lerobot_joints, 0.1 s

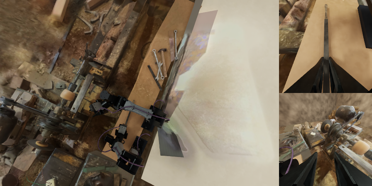R joints 2 79 62 -8 -52 -20, 378 2 331, 53 81 -26, 84 -55 0, 40. L joints -2 84 18 -18 45 76, 164 18 32, 5 -71 -70, -99 -13 7, 13. Camera 80 -99 1344, 7 -15 -99, -90 -43 0
{"right_j1.pos": 2.2, "right_j2.pos": 79.2, "right_j3.pos": 62.4, "right_j4.pos": -8.0, "right_j5.pos": -52.1, "right_j6.pos": -19.6, "right_grip.pos": 45, "left_j1.pos": -2.4, "left_j2.pos": 84.2, "left_j3.pos": 18.3, "left_j4.pos": -17.8, "left_j5.pos": 45.4, "left_j6.pos": 76.1, "left_grip.pos": 15}

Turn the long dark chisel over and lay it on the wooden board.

{"right_j1.pos": 2.2, "right_j2.pos": 79.2, "right_j3.pos": 62.4, "right_j4.pos": -8.0, "right_j5.pos": -52.1, "right_j6.pos": -19.6, "right_grip.pos": 45, "left_j1.pos": -2.6, "left_j2.pos": 87.7, "left_j3.pos": 17.6, "left_j4.pos": -10.5, "left_j5.pos": 48.0, "left_j6.pos": 76.8, "left_grip.pos": 0}
